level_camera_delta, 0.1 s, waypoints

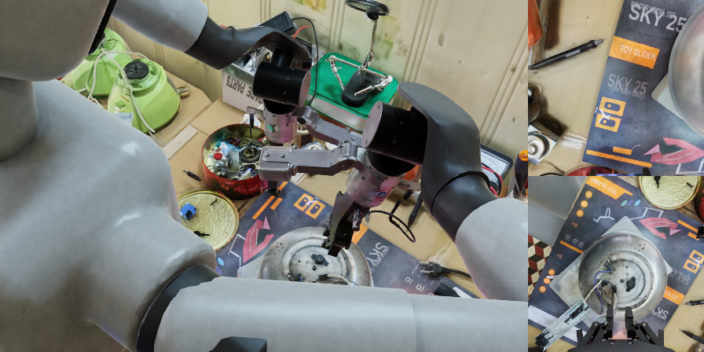R 100 766 464, -25 97 4, 17 0 98, 14. L 33 911 684, 3 100 0, -36 2 -93, 57. Camera 996, 0 80 60, 100 0 0

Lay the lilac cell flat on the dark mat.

R500501500500499499499 L502525494500496501459
